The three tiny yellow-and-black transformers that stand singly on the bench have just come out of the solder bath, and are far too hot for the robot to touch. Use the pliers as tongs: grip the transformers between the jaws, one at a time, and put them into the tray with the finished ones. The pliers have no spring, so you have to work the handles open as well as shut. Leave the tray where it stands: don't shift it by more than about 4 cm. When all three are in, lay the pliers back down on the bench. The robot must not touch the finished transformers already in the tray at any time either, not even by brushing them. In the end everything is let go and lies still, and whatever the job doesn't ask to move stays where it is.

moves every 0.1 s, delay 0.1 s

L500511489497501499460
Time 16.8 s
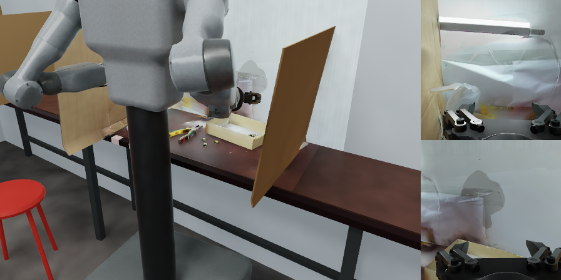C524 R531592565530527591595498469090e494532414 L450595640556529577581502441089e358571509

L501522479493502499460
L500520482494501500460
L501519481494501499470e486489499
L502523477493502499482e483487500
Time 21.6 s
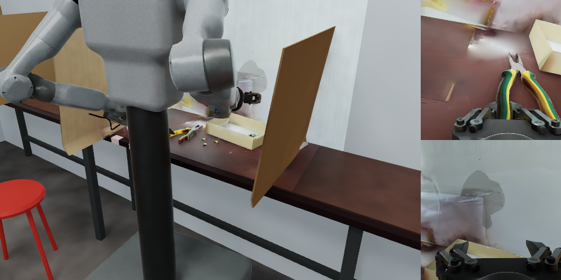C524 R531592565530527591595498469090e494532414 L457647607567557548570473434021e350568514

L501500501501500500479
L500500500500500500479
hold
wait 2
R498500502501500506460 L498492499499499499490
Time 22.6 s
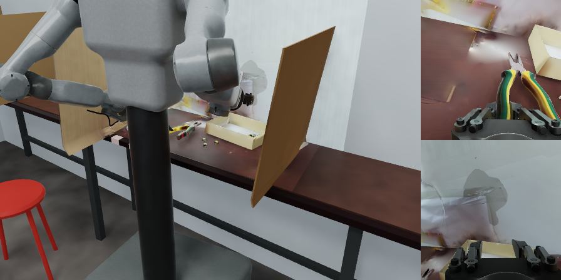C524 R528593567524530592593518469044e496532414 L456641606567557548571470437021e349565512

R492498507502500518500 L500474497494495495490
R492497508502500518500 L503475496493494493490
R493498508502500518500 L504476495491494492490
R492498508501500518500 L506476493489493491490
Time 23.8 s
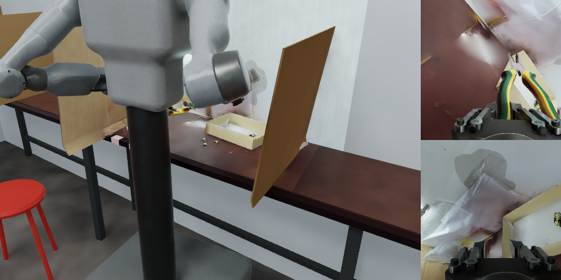C524 R517594574499541591551579465038e500540417 L462619596574556537564424486021e351561502

R493498507497502516500 L509484494485493491490e499500502
R491497508497502516500 L507487495485493492490e491500509
R491497508497502516500 L508490492485495493490
R490497508496503517500 L508491492485495493490
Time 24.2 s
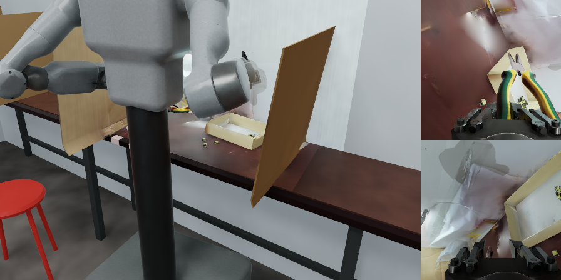C524 R512595576490545589529587459038e501546420 L465615592577555531555417511021e352561501

R490498508495503517500e515515510 L506492495486495494490e493501510
R489497509495503517500e518516511 L505493496486495495490e484499518
R487499508494502517500 L506494493486496496490
R486498509494502516500 L506494493486496496490
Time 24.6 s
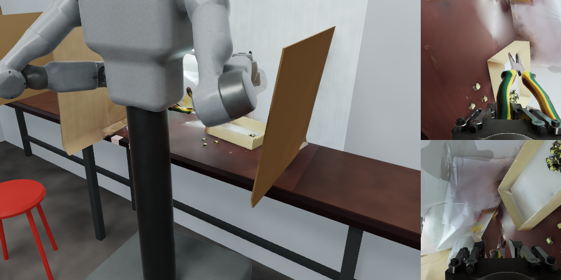C524 R508595578482549585504587451038e505553424 L467613588580555525546418533021e350561504

R487498510493503516500 L506494495485495495490e489500516
R486497510493503516500 L504494496486495496490e485499520
R485496510493503516500 L504497492486497498490
R485498510492504516500 L505496493485497497490
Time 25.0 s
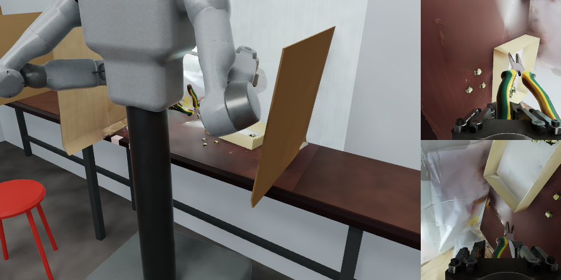C524 R502595581474554580481578441038e508561431 L469611585581555518539425554021e347562508

R485498510491504515500 L506495495486496497490
R484498511491504515500 L503497496486496498490
R484497511491504515500 L504496495485497498490e502506506
R483498511490505514500 L503497497486497499490
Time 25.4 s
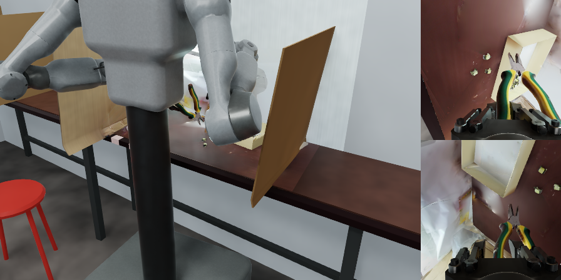C524 R496596584466559573461562432038e510570440 L471610582583555509534438571021e349564509

R483498511490505513500 L502498496487497499490
R488496509495502508500e495518524 L501498498492498500490
R491497508495502507500e495515522 L501498499493498500490
R490499506493504508500 L502497499492498500490
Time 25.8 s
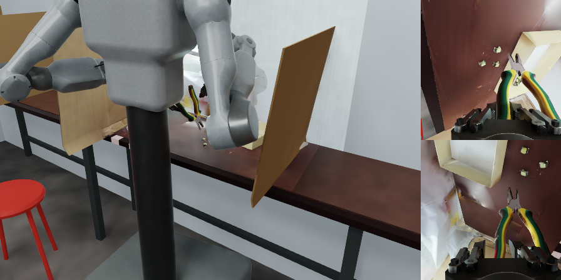C524 R491596586461562568450548428038e510578450 L471610580583556503531449580021e350566511

R490498507494503507500 L502498499493498500490
R492499505496502504500 L502498500495499500490
R494500505496502504500 L501498499495499500490e510506496
R492500504495502504500e508505512 L501498500495499500490e511506495
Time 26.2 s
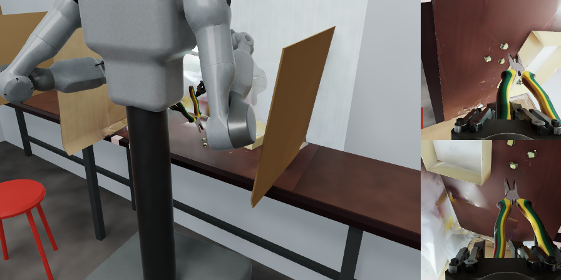C524 R487596588459565564442535427038e510582458 L472610579583556499530459586021e351567512

R493499505496502504500e508505513 L502498500495499500490
R493500503496501504500 L501498500495499500490
R495501502497501503500 L501498500497499499490
R497499502 L501499501
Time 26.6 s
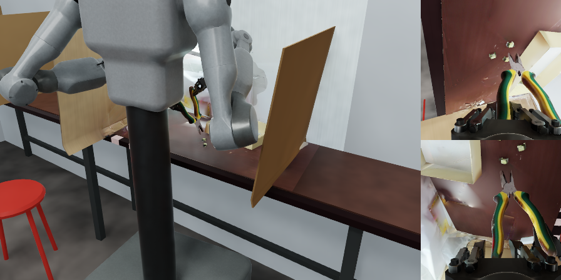C524 R485596589457566561438527427038e512584462 L472610578583556495529465589021e354569511

L501498501e505502497
Le505502497
hold
hold
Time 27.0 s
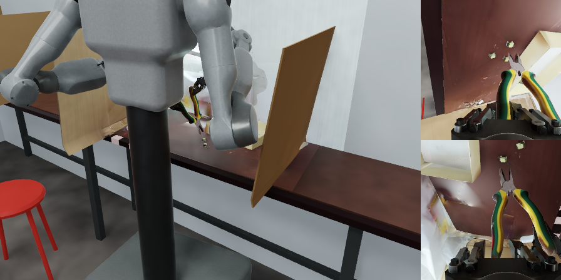C524 R484596589457566561437526427038e512584463 L472610578583556496528465589021e355569511

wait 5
R496510508
R493517514500500499500
R493516513
R494511510
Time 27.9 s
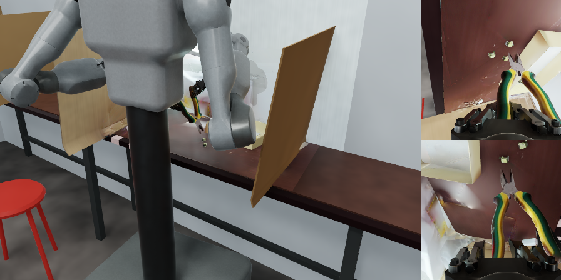C524 R483600593457567561438527427038e511585465 L472609578583556496528465589021e355570511

R495509509
R496505506500500500462
R498501502500500499462e495502504
R500500501500500499474
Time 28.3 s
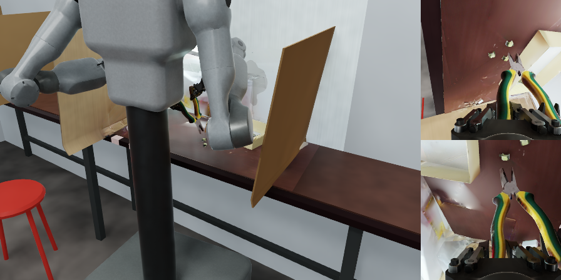C524 R481603595457567560438526426026e510586466 L472609578583556496528465589021e355570511

R501499501500500500479
R501499501500500500479
R501500501501500500479
R502502504498501502490 L498505499502500498490
